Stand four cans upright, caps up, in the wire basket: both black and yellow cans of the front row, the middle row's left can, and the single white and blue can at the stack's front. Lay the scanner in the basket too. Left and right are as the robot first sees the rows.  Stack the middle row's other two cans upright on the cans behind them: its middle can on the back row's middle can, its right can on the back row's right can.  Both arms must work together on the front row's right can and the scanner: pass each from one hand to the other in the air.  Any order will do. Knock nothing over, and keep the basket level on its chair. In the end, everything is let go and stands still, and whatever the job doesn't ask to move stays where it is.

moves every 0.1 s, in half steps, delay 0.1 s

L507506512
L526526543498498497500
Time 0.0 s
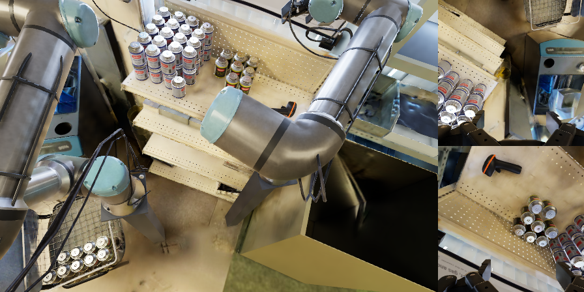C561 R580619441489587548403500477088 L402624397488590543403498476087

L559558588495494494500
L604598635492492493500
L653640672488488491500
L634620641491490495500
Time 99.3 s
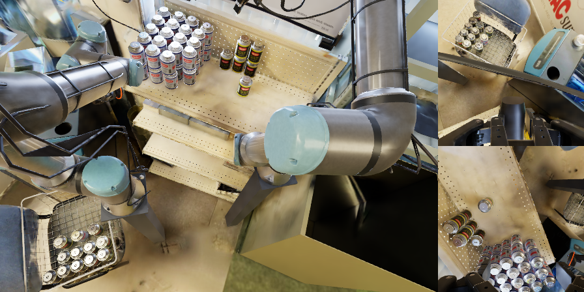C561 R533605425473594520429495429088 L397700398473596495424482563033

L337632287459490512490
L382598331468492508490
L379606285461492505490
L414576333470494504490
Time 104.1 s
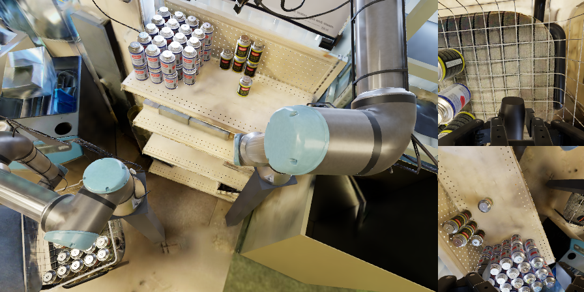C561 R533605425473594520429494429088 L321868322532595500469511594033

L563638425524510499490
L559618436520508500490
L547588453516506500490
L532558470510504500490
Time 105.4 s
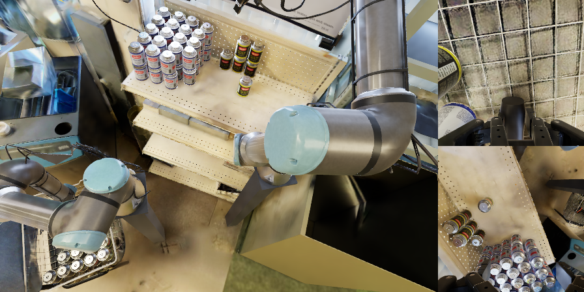C561 R533605425473594520429494429088 L330888311533594509473500596033

L501474502500500500528
L502450503500500500528
L510404513500500500525
L511364524500500500508
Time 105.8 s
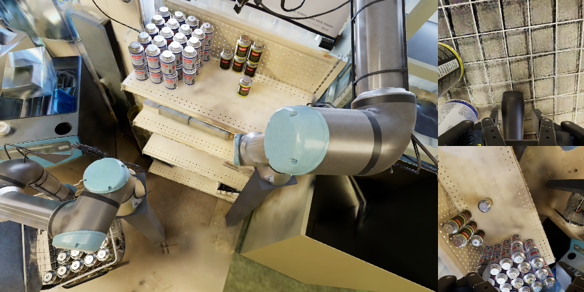C561 R533605425473594520429494429088 L331886311533594509473500596056

L524338537500496503500
L533322548498492504500
L527360540498492504500
L533358548497488505500
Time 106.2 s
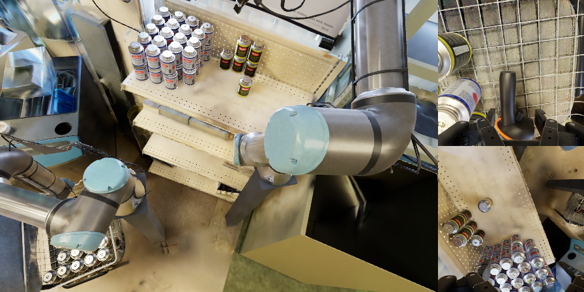C561 R533605425473594520429494429088 L333869314533594509472500596060

L538356554497486505500
L545346567495484507500
L536376556497488505500
L541370562497486505500
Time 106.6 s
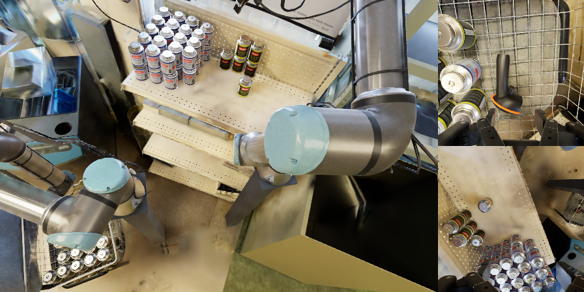C561 R533605425473594520429494429088 L338850321530595510465501594060

L545366567497486505500
L552354576495484507500
L558344587495482507500
L546376568497486505500
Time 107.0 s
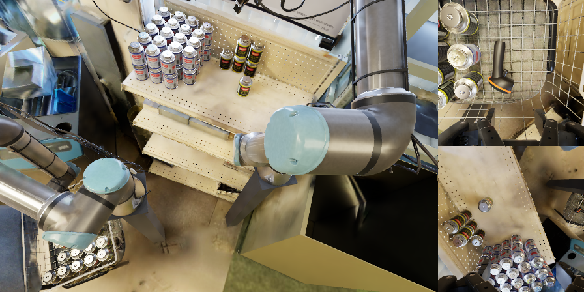C561 R533605425473594520429494429088 L344834329527596510460502592060

L550374573497484505500
L552372576495484507500
L558360587495482507500
L546388571497486505500
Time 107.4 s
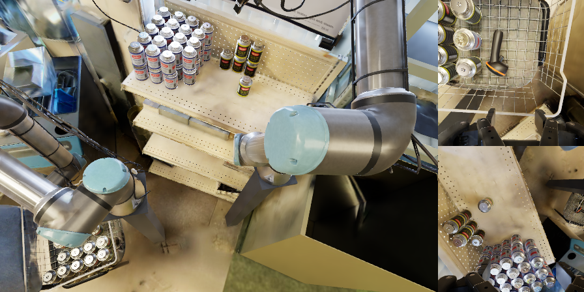C561 R533605425473594520429494429088 L349820337525596510454503589060

L551382574495486507500
L553378578495486507500
L562364586495484507500
L569354594496482508500
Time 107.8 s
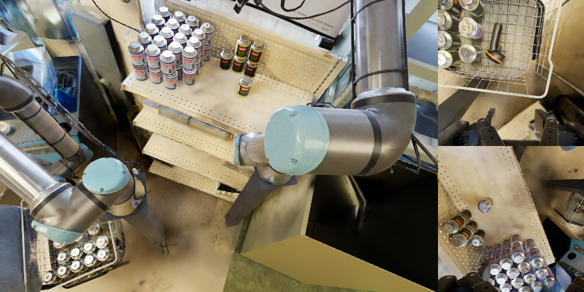C561 R533605425473594520429494429088 L356804348521597509448504585060

L555384573497486505500
L558382574498486507500
L562378576495486507500
L570366582495484507500
